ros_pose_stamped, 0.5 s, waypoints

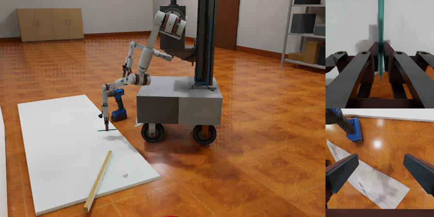R 503 -466 319, 21 16 -97, 59 -81 -1, 78. L 531 142 87, 0 0 -100, 27 -96 0, 8. Base. Camera -31 2055 960, 7 -94 -34, -100 -8 0
right_pose: {position: {x: 0.5028, y: -0.4658, z: 0.3187}, orientation: {x: -0.943, y: -0.307, z: -0.123, w: 0.043}}
right_gripper: {position: 0.0779}
left_pose: {position: {x: 0.5313, y: 0.1418, z: 0.0873}, orientation: {x: 0.991, y: 0.135, z: -0.002, w: 0.002}}
left_gripper: {position: 0.0079}
base: {forward: 0.0000, left: 0.0000, turn_left: 0.000}

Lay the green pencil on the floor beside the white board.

right_pose: {position: {x: 0.5028, y: -0.4656, z: 0.3188}, orientation: {x: -0.943, y: -0.306, z: -0.123, w: 0.043}}
left_pose: {position: {x: 0.4148, y: 0.2925, z: 0.1008}, orientation: {x: 0.942, y: 0.310, z: -0.120, w: 0.049}}
left_gripper: {position: 0.0044}
base: {forward: 0.0001, left: -0.0001, turn_left: -0.001}
